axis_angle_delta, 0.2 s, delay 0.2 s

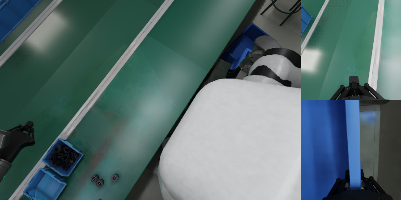R -33 -459 -33, -2 17 -98, 100 8 0, 17. L 513 240 284, 38 -74 -56, -92 -29 -25, 0. Camera 147 50 889, 12 -18 -98, -82 -57 0

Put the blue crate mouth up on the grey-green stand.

right position: 0.0 -0.1 -0.1; rotation: 0.00 -0.30 0.95 0.2; gripper: 0.0
left position: 0.0 0.0 0.0; rotation: 0.99 0.05 -0.11 0.1
